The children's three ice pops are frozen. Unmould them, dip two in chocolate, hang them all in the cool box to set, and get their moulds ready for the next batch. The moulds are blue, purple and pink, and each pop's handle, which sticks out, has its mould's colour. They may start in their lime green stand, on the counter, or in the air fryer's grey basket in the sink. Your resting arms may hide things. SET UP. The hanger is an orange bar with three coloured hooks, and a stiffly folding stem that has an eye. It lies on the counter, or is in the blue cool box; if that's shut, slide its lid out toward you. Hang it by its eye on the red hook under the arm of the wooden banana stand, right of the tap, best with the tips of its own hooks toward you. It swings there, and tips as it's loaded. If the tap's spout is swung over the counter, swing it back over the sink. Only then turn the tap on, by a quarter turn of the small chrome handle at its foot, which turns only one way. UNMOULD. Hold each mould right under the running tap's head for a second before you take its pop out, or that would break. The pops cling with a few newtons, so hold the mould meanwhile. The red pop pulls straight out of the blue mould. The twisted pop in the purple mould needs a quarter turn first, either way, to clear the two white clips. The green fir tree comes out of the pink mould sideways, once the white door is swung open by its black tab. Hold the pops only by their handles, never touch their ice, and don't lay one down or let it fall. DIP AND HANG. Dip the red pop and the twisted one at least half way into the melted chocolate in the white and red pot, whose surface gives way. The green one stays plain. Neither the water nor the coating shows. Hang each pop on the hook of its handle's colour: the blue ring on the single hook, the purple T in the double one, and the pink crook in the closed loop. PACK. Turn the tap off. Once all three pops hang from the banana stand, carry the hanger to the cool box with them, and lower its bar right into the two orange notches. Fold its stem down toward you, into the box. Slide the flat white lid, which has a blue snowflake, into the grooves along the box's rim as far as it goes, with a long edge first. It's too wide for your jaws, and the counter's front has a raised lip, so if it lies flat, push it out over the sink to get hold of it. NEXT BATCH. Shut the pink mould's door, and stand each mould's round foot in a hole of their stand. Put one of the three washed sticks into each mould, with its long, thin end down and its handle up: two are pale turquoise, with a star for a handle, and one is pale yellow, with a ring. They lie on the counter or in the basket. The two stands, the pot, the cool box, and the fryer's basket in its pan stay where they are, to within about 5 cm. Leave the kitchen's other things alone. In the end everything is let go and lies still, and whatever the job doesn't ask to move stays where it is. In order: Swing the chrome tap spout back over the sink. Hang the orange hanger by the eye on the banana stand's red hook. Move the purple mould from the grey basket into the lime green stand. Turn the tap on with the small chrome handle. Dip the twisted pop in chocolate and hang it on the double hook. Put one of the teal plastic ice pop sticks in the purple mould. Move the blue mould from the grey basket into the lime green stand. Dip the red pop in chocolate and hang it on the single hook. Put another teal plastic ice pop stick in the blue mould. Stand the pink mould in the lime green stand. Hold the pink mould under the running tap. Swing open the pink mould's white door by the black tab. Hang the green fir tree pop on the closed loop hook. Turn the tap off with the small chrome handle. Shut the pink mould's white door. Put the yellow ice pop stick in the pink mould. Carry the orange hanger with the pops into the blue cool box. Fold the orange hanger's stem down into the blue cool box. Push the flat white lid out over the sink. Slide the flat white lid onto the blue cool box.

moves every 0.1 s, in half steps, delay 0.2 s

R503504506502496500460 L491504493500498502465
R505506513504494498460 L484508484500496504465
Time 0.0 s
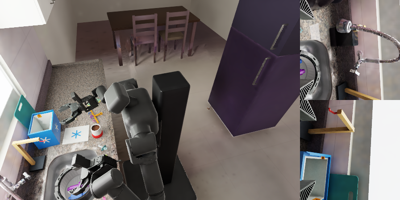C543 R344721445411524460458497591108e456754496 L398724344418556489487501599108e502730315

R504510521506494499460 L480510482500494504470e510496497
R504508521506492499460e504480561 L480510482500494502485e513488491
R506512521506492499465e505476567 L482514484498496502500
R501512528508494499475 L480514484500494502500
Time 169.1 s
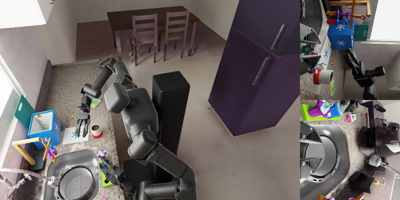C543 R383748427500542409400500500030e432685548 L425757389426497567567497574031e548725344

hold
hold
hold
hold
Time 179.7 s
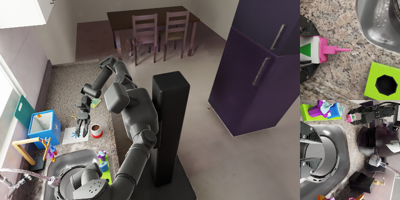C543 R383748427500542409400500500030e432685548 L439787333509599486585500552049e463665303

hold
L500458502502498504490
L498416504505498507490
L485430510512496519490
L475462511519492530490
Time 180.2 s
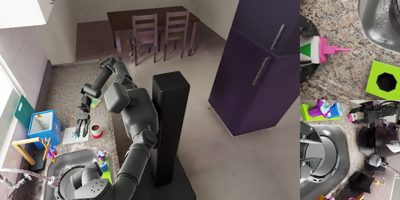C543 R383748427500542409400500500030e432685548 L440782334508599487585500553049e468664302

L486482517523490529490
L484486518523490529490e653616482
L484488522525490529490e671692516
L481488528527490531490
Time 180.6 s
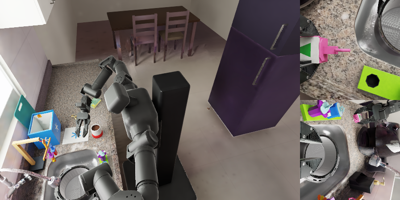C543 R383748427500542409400500500030e432685548 L436774335490599499581509558049e493672297

L488486523526484535490e670622568
L501490512527482533490e668576584
L511498513524484525490
L498494516521484526490
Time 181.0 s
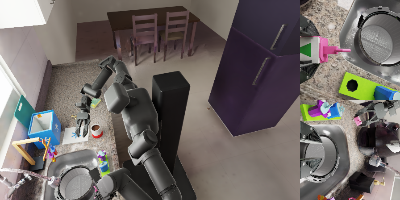C543 R383748427500542409400500500030e432685548 L430771339467593514574517565049e522698304

L494492515521482528490
L496494516519482528490
L498496518517480526490e566500577
L500496522518478524490e556494574
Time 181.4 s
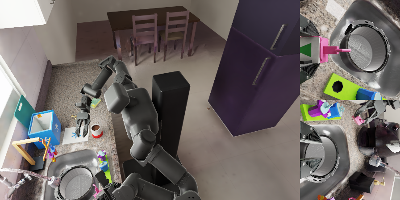C543 R383748427500542409400500500030e432685548 L429769343446581523563521575049e544704321

L503496524518478524490
L503496526517476526490
L507498529516474524490
L507498529516474522490
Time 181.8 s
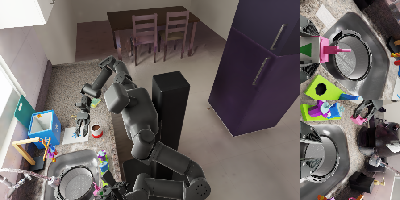C543 R383748427500542409400500500030e432685548 L427767346430568522548522585049e555704335

L509498531516474522490e526484561
L509498529514472520490e520484554
L510502523509484509490
L506500523509486511490
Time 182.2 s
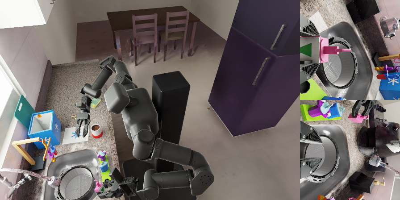C543 R383748427500542409400500500030e432685548 L427765351414550511524521595049e562702351

L502494518508480517490
L506500521511482513490
L504500521509484511490
L504496517507484513490
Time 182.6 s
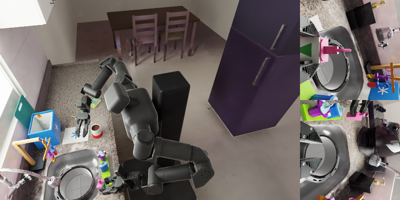C543 R383748427500542409400500500030e432685548 L428765355409540502510517598049e564702359

L502496516509486513490e499502508
L502498514507488511490e499504494
L500498516505490509490
L501496514505490509490
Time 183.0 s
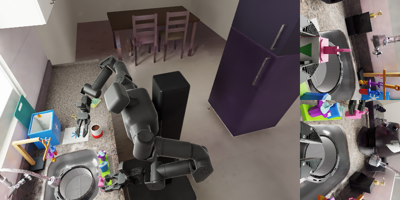C543 R383748427500542409400500500030e432685548 L429764358406533494498512599049e565702365

L499496510505490509490
L501496510505490509490e497510494
L499496508505490509490e496508483
L499498512503494506490
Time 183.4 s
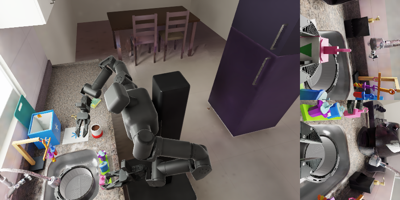C543 R383748427500542409400500500030e432685548 L430764360405527487490509599049e564704367

L499498508504496504490
L499496506504496504490
L500496504503494506490
L499496506501492506490e495510491
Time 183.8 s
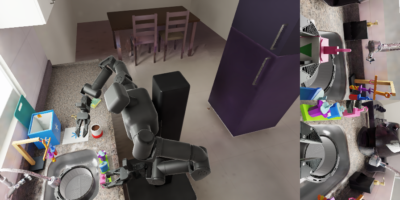C543 R383748427500542409400500500030e432685548 L430764362404524484485506599049e564705365

L499496506501492506490e496512485
L499494512503496506490
L499496508503494506490
L499496506503494506490
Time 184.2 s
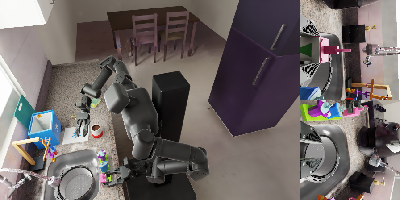C543 R383748427500542409400500500030e432685548 L430763363404521479480504598049e563707365

L499496506503494506490e494512495
L499496506504494504490e495512489
L497498508
L498496504
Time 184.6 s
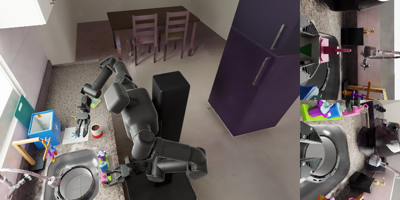C543 R383748427500542409400500500030e432685548 L430763364405518475475501597049e562709366

hold
hold
hold
hold
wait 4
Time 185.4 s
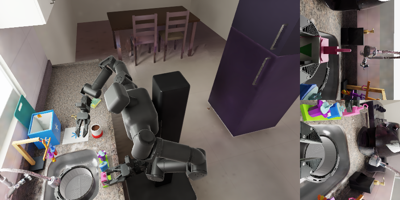C543 R383748427500542409400500500030e432685548 L430763364405517475474500597049e562710366

hold
L497506506500496500490
L495512510500494500490
L497518512500492500490
L497516512500492500490e490522497
L497516512502494498490e489520487
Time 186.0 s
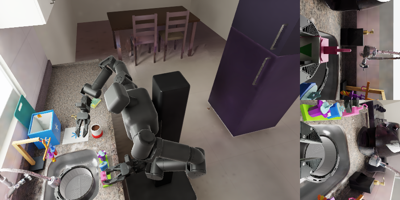C543 R383748427500542409400500500030e432685548 L429763366405516472472500596049e561712367

L495514513
L497512510500496500490
L500508504
L500510502e494510483
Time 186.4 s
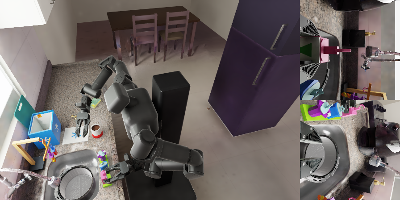C543 R383748427500542409400500500030e432685548 L429765368407517469468500595049e560715367

L500512500e493510473
L500514504
L500512502
L500512500
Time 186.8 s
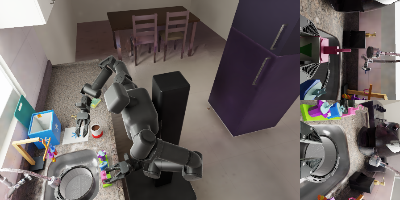C543 R383748427500542409400500500030e432685548 L429766368407516467467500594049e558717366

L500508500
L502510500
L502510500e495504487
L502512498e496506485
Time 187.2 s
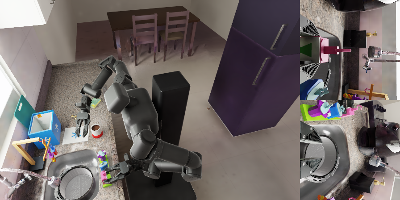C543 R383748427500542409400500500030e432685548 L428768368407516467467500594049e558718365

L500510500
L500514500
L500516500
L500516500
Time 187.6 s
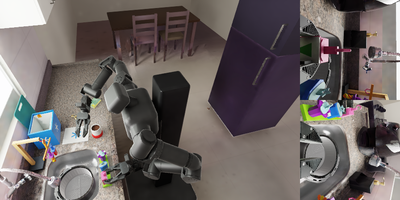C543 R383748427500542409400500500030e432685548 L429769368407516467467500594049e557719364

L500512500
L500510500
L500506500
L500504500
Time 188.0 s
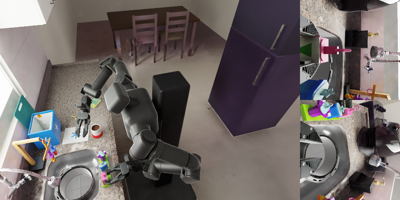C543 R383748427500542409400500500030e432685548 L428771368407516467467500594049e557720364

L500504500
L500504500
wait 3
L502502500500500498514
L502502500500500498511
L500502500500500500510
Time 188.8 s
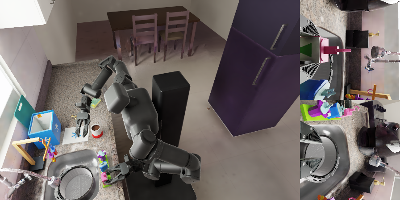C543 R383748427500542409400500500030e432685548 L428771368407517467467500594049e557720364

L500500500
hold
hold
hold
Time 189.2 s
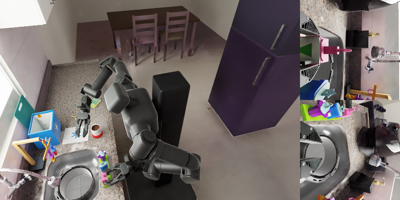C543 R383748427500542409400500500030e432685548 L428771368407517467467500594059e557720364

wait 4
L512496503
L521490506
L527490509500502498500
L527488509
L527486509
L527488509
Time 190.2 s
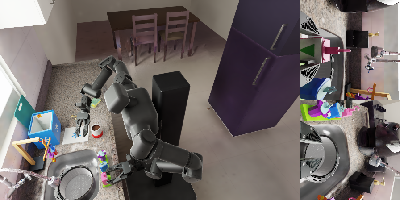C543 R383748427500542409400500500030e432685548 L432770369407517468467500594059e558717364

L527488509
L517492506
L516486500501512494500
L521478492501522488500
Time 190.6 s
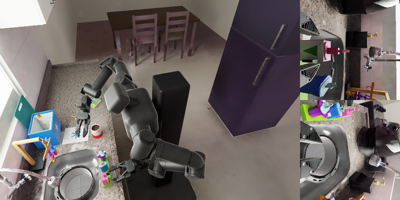C543 R383748427500542409400500500030e432685548 L437768371407517468467500594059e560713363

L520472482502528482500
L516470480502532480500
L512466479502534480500
L512470479500534480500
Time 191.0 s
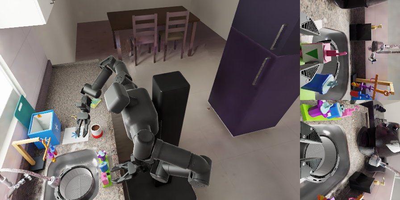C543 R383748427500542409400500500030e432685548 L441764369405527483483501598059e561699348

L510472481498536482500
L508478483498538482500e451388434
L502482484494538483500e460404460
L496486485491538487500
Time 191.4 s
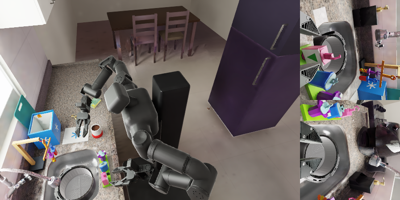C543 R383748427500542409400500500030e432685548 L443759364409540507507500600059e555678329

L492490483491536489500
L488490481489536489500
L486488482489538489500
L486488482489538491500
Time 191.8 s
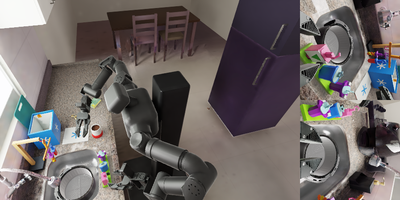C543 R383748427500542409400500500030e432685548 L442757362418550529534501594059e549664324

L486490482489536491500
L486494480489536491500
L486492482491538491500
L484492480491536491500
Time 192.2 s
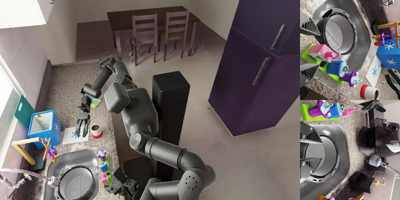C543 R383748427500542409400500500030e432685548 L441755360433559546558503581059e545660321

L482490480489536491500
L484490480491538491500
L482490484491538493500
L479494486490536495500
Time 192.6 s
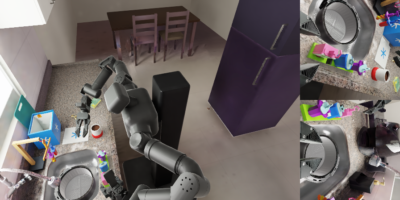C543 R383748427500542409400500500030e432685548 L439754357453567558578500562059e539662315

L480496496490538499500
L480498500490538503500
L479498506492538503500
L479500508492538503500
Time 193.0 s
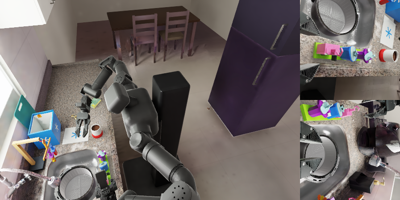C543 R383748427500542409400500500030e432685548 L437754355473572564592500538059e530668307

L479500508492538503500
L481500508494538503500
L479500508494538503500
L479500508492538503500
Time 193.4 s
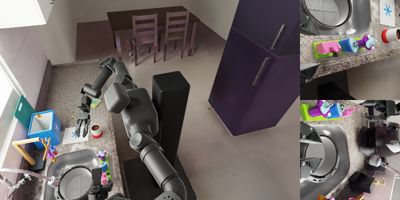C543 R383748427500542409400500500030e432685548 L435754357491576565599502511059e519675301

L479500510493538505500
L481500510493538505500
L481502508492538503500
L479500510492538503500
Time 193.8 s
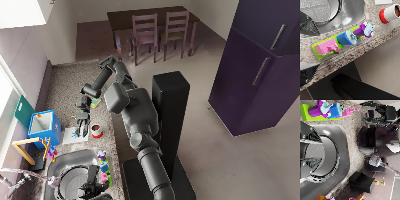C543 R383748427500542409400500500030e432685548 L432755358506579561599504486059e509681297

L479500510494538503500
L481500510494538503500
L479500508494538503500
L479500510494538503500
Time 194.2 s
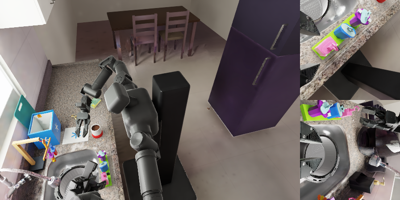C543 R383748427500542409400500500030e432685548 L429755360523583552590503456059e494689296

L481502510494538503500
L485504510494538501500
L489508511496536502500
L491512511498530502500e446498512
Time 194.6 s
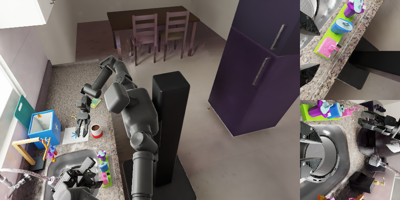C543 R383748427500542409400500500030e432685548 L427756361534585539574501433059e480694297

L495512510498524502500e455490509
L497510506498520502500
L497510506498518500500
L499510506500514500500
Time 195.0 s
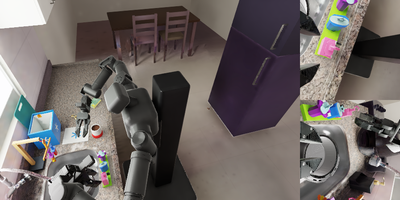C543 R383748427500542409400500500030e432685548 L425758363540586531560500420059e471695300

L499508508500512500500e477488506
L501508506500512500500e477482506
L500506504500512500500
L498504502500508500500
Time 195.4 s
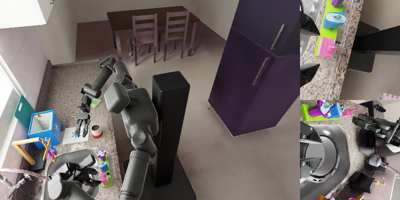C543 R383748427500542409400500500030e432685548 L426760364543586526551500414059e466695301

L500504504500506500500
L500506504500508500500e483482504
L500506504500508500500e479478506
L498504502498508500500
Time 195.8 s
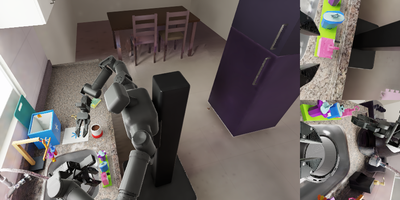C543 R383748427500542409400500500030e432685548 L426761365545586523545500411059e463694302

L500504502500508500500
L500506504500510500500
L500508504500508500500e481484508
L502508504500508500500e479480508
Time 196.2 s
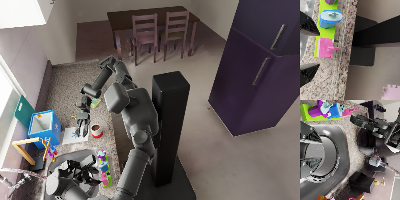C543 R383748427500542409400500500030e432685548 L426762366546586520540500408059e459692304

L500504500498510500500
L500504504500508500500
L500502502
Le494490501
